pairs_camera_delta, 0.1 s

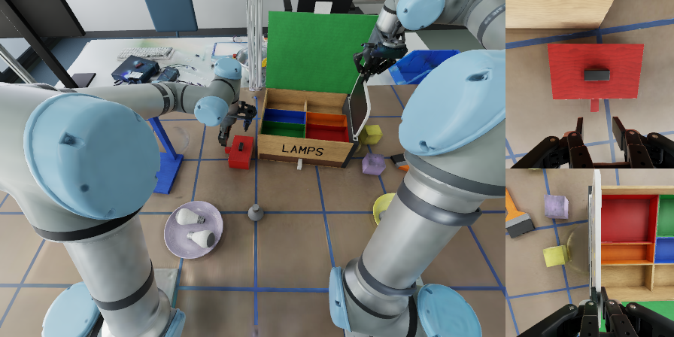R 381 -304 758, 1 53 84, -99 -12 9, 7. L -107 -112 862, -13 53 84, -15 83 -54, 41. Camera 750, -2 -55 -83

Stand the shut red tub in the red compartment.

R: position x=+0 y=+6 z=+9 rotation rx=+0.1 ry=+0.0 rz=+0.0 grip=-7 | L: position x=+0 y=+0 z=+0 rotation rx=+0.1 ry=+0.0 rz=+0.0 grip=-1
